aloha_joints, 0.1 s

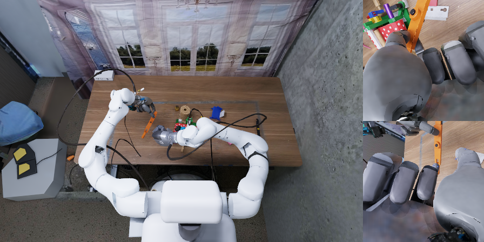R joints 2 -29 -56 -132 -68 61 45, 415 127 282, 88 13 -45, 21 -97 12, 36, tips -68 -137 234, -64 -182 234, -26 -135 139, -12 -143 129, 5 -151 122. L joints 9 52 38 -96 9 25 -70, 540 191 210, -58 -29 -77, 78 9 -62, 5, tips -62 161 215, -63 174 215, -32 147 125, -13 153 117, 9 153 118. Camera -107 31 1335, 48 0 -88, 1 -100 1
[0.156, 0.900, 0.663, -1.669, 0.153, 0.431, -1.229, 0.05, -0.062, 0.161, 0.215, -0.063, 0.174, 0.215, -0.032, 0.147, 0.125, -0.013, 0.153, 0.117, 0.009, 0.153, 0.118, 0.033, -0.502, -0.980, -2.296, -1.194, 1.070, 0.791, 0.39, -0.068, -0.137, 0.234, -0.064, -0.182, 0.234, -0.026, -0.135, 0.139, -0.012, -0.143, 0.129, 0.005, -0.151, 0.122]

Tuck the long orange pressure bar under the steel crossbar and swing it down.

[0.163, 0.877, 0.607, -1.663, 0.052, 0.672, -1.276, 0.00, -0.063, 0.160, 0.215, -0.063, 0.174, 0.215, -0.032, 0.147, 0.125, -0.013, 0.153, 0.117, 0.009, 0.153, 0.118, 0.047, -0.510, -0.998, -2.296, -1.193, 1.055, 0.779, 0.42, -0.068, -0.138, 0.234, -0.064, -0.182, 0.234, -0.026, -0.135, 0.139, -0.012, -0.144, 0.129, 0.005, -0.151, 0.122]
